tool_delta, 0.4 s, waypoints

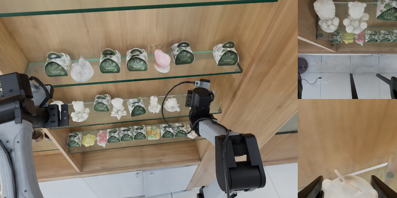R 223 693 595, 19 33 92, 98 -1 -20, 51. L -324 558 363, -8 87 49, 99 1 14, 98. Camera 761, 0 78 62, 100 0 0

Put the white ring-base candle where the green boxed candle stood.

R504510499507499499497 L500500500
